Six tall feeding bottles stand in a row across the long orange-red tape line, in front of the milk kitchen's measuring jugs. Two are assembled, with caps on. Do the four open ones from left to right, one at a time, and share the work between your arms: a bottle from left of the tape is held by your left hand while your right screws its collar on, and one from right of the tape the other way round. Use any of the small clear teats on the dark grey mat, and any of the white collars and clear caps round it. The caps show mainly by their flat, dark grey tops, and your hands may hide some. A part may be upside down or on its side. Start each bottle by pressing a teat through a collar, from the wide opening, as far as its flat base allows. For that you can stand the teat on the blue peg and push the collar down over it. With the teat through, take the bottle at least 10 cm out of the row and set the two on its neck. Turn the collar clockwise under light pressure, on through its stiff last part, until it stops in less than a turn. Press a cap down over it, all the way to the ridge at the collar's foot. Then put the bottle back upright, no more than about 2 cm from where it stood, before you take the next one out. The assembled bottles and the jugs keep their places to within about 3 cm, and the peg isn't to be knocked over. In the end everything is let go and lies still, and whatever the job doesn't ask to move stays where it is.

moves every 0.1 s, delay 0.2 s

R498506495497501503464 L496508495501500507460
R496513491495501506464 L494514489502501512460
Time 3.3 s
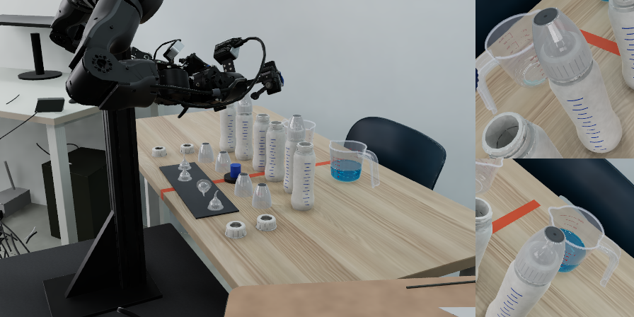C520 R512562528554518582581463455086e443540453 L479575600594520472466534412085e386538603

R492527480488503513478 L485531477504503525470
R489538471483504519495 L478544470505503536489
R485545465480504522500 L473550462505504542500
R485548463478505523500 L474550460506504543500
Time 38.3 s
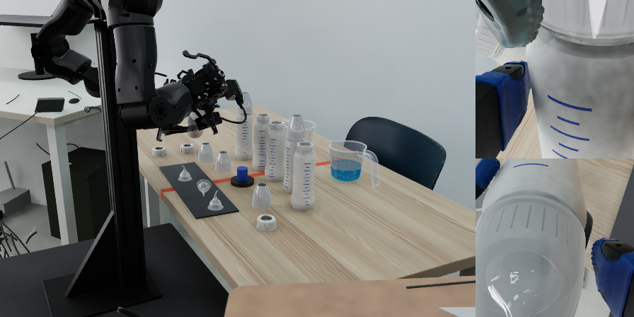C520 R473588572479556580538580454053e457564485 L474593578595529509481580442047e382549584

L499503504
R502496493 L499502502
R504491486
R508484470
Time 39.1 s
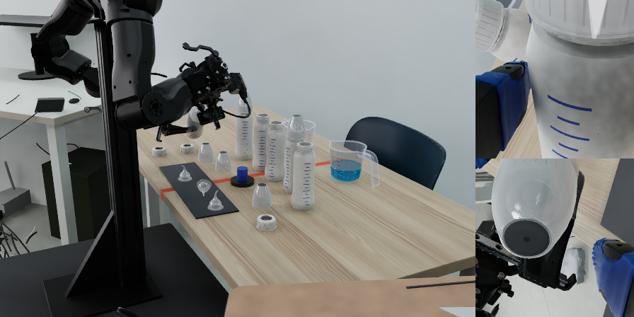C520 R476580558480557580539579453052e457560475 L474594579595529509482577439047e382549584

R531531467485493474500 L499497544468491489490
R535539479481490467500 L504495555466489487490
R539545486479489463500 L509492557466489486490
R531537501482489468500 L516492557469490486490
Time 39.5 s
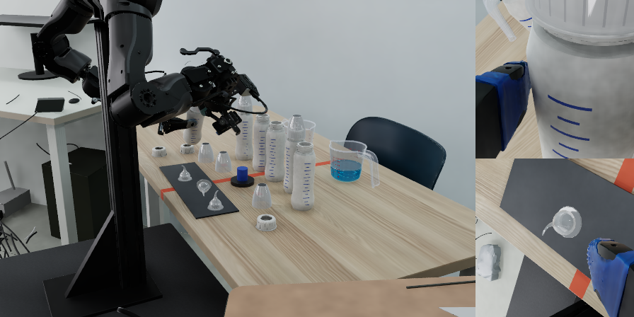C520 R491594543502579561572542445049e459556469 L473593595598519510502539408047e384549587

R524532510485490474500 L522493555472490487490
R513524527492493483500 L533500543483493490490
R505520536495496490500 L542506529492495493490
R501513530499498496500 L542509517497498495490
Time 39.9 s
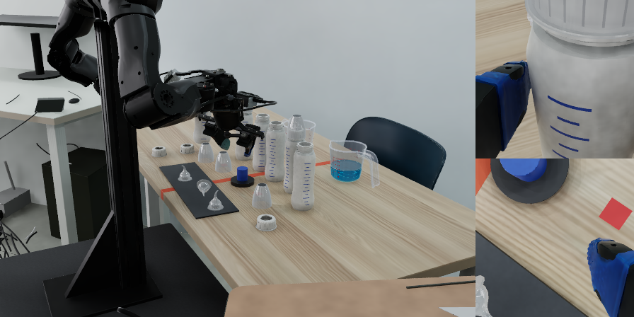C520 R500607546524586546586503449049e463558474 L481595615598512517516505402047e394555589

R499509519 L537512507499500496490
R501505507 L525512505501500497490
R501502503 L517510502
R502499503 L510505501
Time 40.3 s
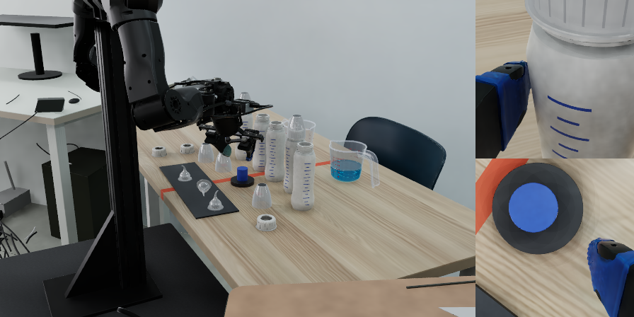C520 R500611552524586546587502450049e464561480 L491601618598509518518503402047e405559590

R501499502 L506501500
R501498502 L503500499
R501498502 L502500499
R501499502
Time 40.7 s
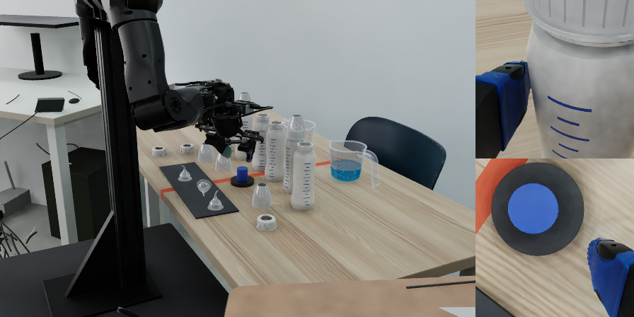C520 R500611552525585546587502450049e464561481 L493603619598508519518503402047e411561589

hold
hold
hold
hold
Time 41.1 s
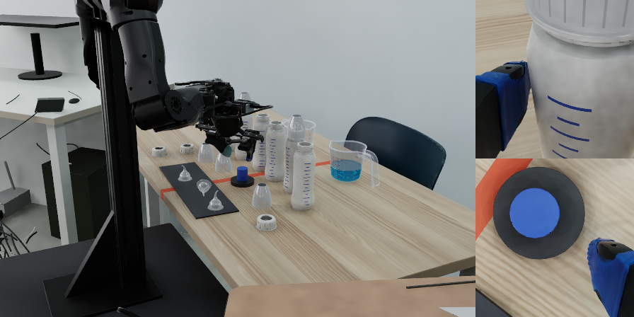C520 R500611553525585546587502450049e464561481 L493603619598508518518503402047e411561589

hold
R500504501500500499500 L500500500499500500522
R501508502 L500500500499500500522
R501516504499499499500 L500500500500499500516
R503522507
R503523509 L497500500
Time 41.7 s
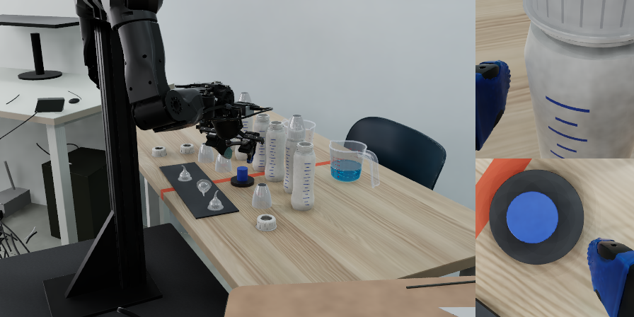C520 R501614553527585546587500450049e464562483 L493603618598508518518503402067e411561589

R504522509 L495499501
R503515507 L487500499
R502509505 L481500498
R501503503 L470501498
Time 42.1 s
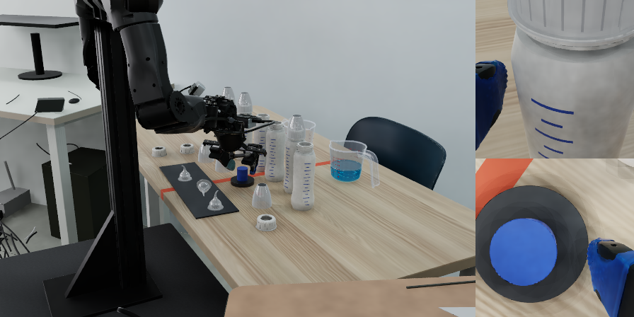C520 R502623556526585545587499451049e465563487 L492602616598507516516502401068e408560589

L462500497
R500500500500500500465 L454501495
R500500500500500500465 L449501493
R499500500500500500479 L459503495
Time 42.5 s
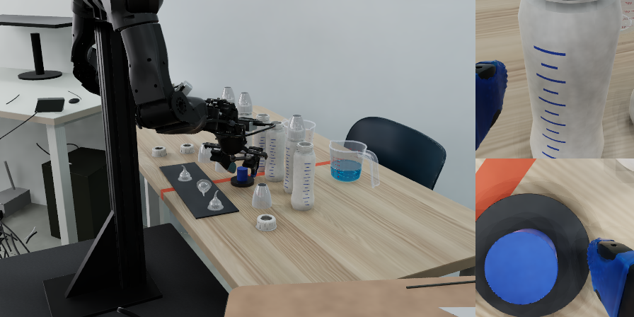C520 R503623557526585546587500451036e465563488 L481601614598506517517502401068e400558588

R500500500500500500489 L472504497
R500500500500500500489 L486501499
R500500500500500500489 L495499502
L498499502
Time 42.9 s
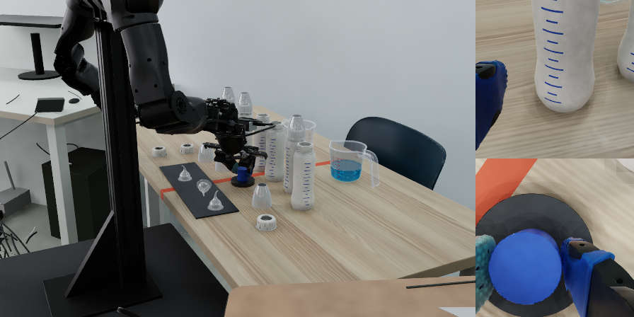C520 R503623557526585546587500451027e465563488 L469602612598508517517502401068e392555587

L499499502
L499499502
L499499502
L499499502
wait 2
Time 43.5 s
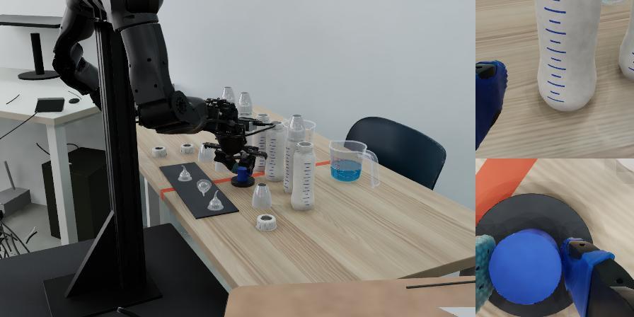C520 R503623557526585546587500451027e465563488 L469601613598508517517502401068e391555587

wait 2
R500493500
R500487500
R495480507501493499490
R491476512501488499490
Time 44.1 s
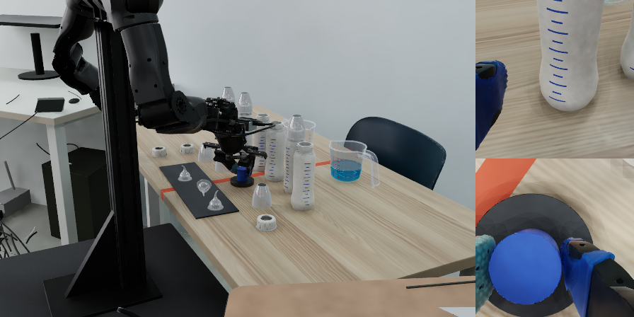C520 R501621557525586545588500453027e466563488 L469601613598508517517502402068e391555587

R490489515501486499490
R492502516501486498490
R495512508500492499490
R499515503
